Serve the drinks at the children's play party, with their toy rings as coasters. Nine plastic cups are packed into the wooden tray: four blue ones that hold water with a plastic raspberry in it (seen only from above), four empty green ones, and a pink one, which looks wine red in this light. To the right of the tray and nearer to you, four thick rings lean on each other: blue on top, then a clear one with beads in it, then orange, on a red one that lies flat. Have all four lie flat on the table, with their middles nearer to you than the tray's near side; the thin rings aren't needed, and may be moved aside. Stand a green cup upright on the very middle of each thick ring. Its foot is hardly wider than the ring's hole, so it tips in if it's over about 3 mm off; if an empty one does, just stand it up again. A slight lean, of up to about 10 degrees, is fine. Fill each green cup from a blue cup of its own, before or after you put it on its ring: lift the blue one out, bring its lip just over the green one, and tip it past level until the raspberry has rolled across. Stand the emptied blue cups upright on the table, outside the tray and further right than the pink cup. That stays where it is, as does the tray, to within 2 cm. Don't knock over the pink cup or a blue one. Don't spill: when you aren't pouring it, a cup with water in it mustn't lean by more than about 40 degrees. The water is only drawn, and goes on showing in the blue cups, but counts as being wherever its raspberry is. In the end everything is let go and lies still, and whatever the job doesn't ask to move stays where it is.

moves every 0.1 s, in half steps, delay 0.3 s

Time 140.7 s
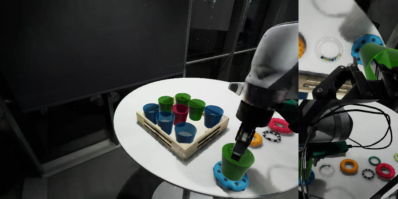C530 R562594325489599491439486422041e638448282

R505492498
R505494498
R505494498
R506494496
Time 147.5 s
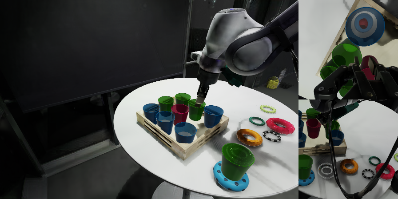C530 R550587386492598518463514408027e631463305

R480536515
R481534513
R482530514
R483528512
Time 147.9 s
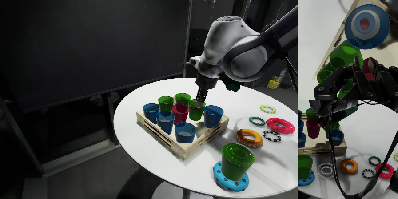C530 R550591387492598518463514408027e630466307

R484528510
R485524508
R485522508
R485518508
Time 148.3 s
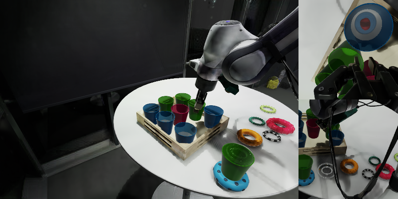C530 R550593388492598518463514408027e629467308

R485516508
R485514508
R485514508
R486514507501502503473
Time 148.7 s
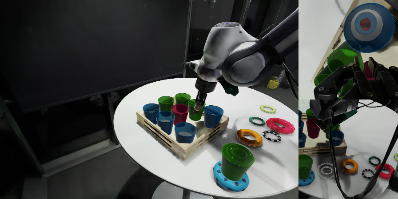C530 R550594387492598518463514408027e629468309

R490512506501502503473
R494506504500502500476
R498502504500500500486
hold
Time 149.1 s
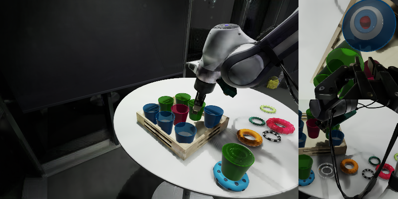C530 R548595388491598519462514409014e628469309

hold
R504498497
R504498497
R504498497
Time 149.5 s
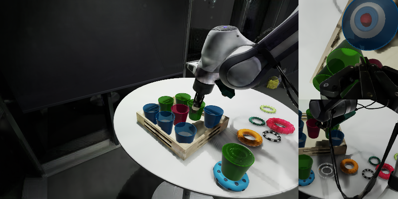C530 R548596389491598519462514409004e628469310

R504498497
R504498497
R504498497
R504498497
R504498497
R504498497
R504498497
R504498497
R504498497
R504498497
R504498497
R504498497
R504498497
R504498497
R504498497
R505476494
R507452490
R511412487
R510378483
R508354484
R507344486
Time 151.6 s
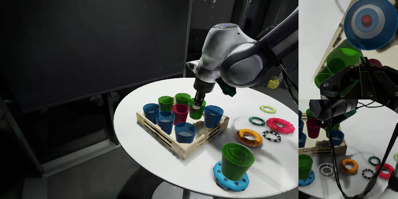C530 R549592389492598519462515409004e629466308

R522348482497502501497
R539356479496504503497
R560396476496504503497
R577432473496504503497
